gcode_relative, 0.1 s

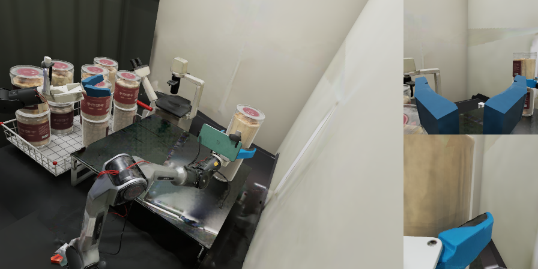R 569 -472 346, 98 -14 11, -14 -99 0, 120. L 371 31 422, 76 -57 30, -60 -80 1, 119. Camera -252 -529 800, 84 21 -51, 39 -87 29

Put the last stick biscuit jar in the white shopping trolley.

T1 G91 G1 X-0.3 Y0.7 Z0.0 A0.1 B0.0 C0.2 S116.5
T2 G91 G1 X0.0 Y0.0 Z0.0 A0.0 B0.0 C0.0 S120.2
